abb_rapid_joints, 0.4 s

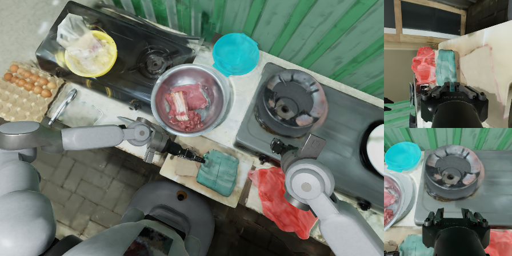R joints 22 25 -68 122 139 -27 66, 478 -239 221, 47 1 -89, 0 -100 0, 46. L joints 42 -39 43 -94 63 -29 -10, 325 -33 31, 5 -92 -40, -2 40 -92, 11. Camera 237 -18 988, 20 10 -97, 42 -91 0
T_ROB_R: MoveAbsJ [22.4,25.1,-67.8,121.6,139.2,-26.8,65.6], vmax, fine, tool0;
T_ROB_R: g_MoveTo 46.1;
T_ROB_L: MoveAbsJ [42.0,-39.1,42.9,-94.0,62.9,-29.1,-10.5], vmax, fine, tool0;
T_ROB_L: g_MoveTo 10.9;

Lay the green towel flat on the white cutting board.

T_ROB_L: MoveAbsJ [41.9,-38.7,42.7,-95.0,62.4,-29.0,-9.3], vmax, fine, tool0;
T_ROB_L: g_MoveTo 27.8;
